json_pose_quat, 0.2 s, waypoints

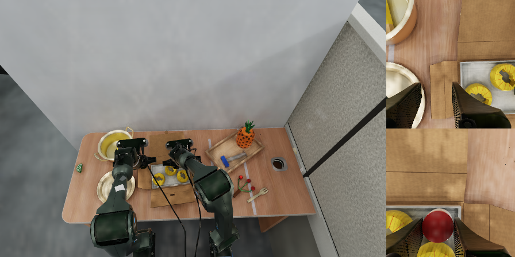R 331 -1 39, 26 -1 -96, 12 -99 4, 31. L 294 184 124, 32 3 -95, 10 -100 0, 34. Camera -122 -37 1001, 56 -2 -83, -3 -100 0
{"right": {"position": [0.331, -0.001, 0.039], "rotation": [0.012, 0.989, 0.062, 0.133], "gripper": 0.031}, "left": {"position": [0.294, 0.184, 0.124], "rotation": [0.008, -0.985, -0.048, -0.163], "gripper": 0.034}}

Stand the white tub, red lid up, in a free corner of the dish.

{"right": {"position": [0.330, -0.001, 0.025], "rotation": [0.008, 0.989, 0.063, 0.133], "gripper": 0.021}, "left": {"position": [0.294, 0.183, 0.124], "rotation": [0.009, -0.985, -0.047, -0.165]}}
